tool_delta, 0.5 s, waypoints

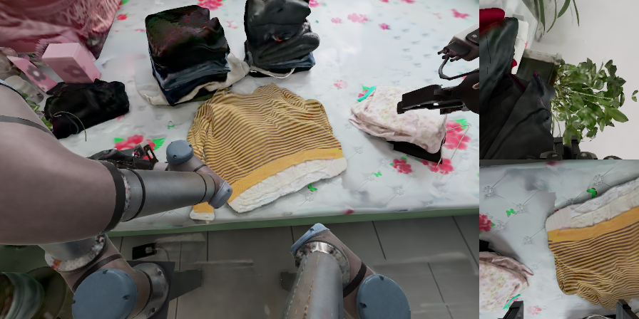R 382 336 301, 0 88 48, -100 -2 3, 88. L -452 595 307, -98 -12 16, 6 -94 -35, 9. Camera 756, -1 88 47, 100 1 0

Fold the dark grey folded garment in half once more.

L507496496498500497491
